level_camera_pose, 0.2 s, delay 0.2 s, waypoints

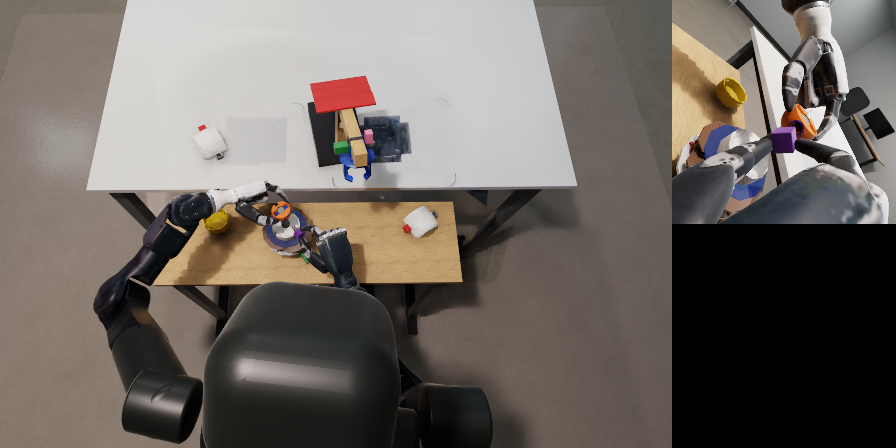R -78 982 371, -80 20 57, 21 -79 57, 16, tips -1 93 167, 6 134 172, -6 102 117, -26 105 118, -44 107 116. L -127 983 429, 80 52 -31, 37 0 93, 46, tips -6 74 182, -5 141 187, 9 98 122, 27 101 123, 45 104 119. Camera 1085, 0 93 37, 100 0 0
R481746343420520557521421557016t500500500i500500500m500500500r500500500l500500500 L468746357580552469537500593046t500500500i500500500m500500500r500500500l500500500

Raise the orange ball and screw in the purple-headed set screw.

R479746344419519556521421557000 L468746357580551469537499593030
